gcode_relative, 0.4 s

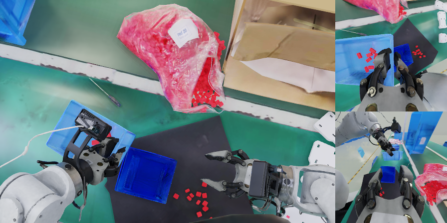R 268 -102 212, 39 92 3, 92 -39 2, 46. L 352 80 168, 37 -62 -69, -69 -68 24, 5. Camera 201 -2 1025, 25 -5 -97, -20 -98 0

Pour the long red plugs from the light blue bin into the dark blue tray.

T1 G91 G1 X5.8 Y-38.5 Z25.5 A3.4 B-0.4 C1.1 S46.1
T2 G91 G1 X-19.6 Y-25.3 Z26.8 A-6.8 B1.3 C-1.7 S0.0
